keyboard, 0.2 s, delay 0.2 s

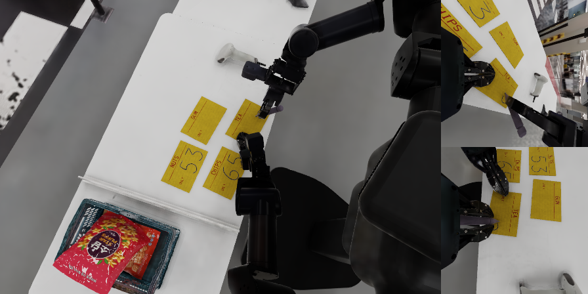R 162 996 422, -16 98 -13, 35 17 92, 21. L 85 1023 332, -20 61 76, 97 0 25, 0. Camera 1044, 0 96 27, 100 0 0

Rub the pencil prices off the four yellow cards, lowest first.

R> d15 w8 x21
